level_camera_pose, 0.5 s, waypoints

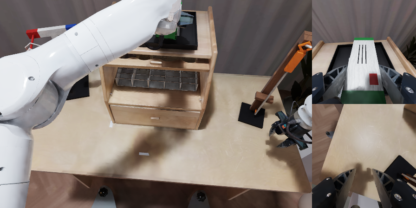R 466 730 319, -13 99 -4, -28 0 96, 43. L 40 386 581, 13 65 75, 99 1 -17, 66. Camera 821, 0 83 56, 100 0 0
R617683330487599496472500596043 L510596395513565575599501483066

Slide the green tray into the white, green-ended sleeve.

R617683330487599496472500596042 L509595400508564576600500490056
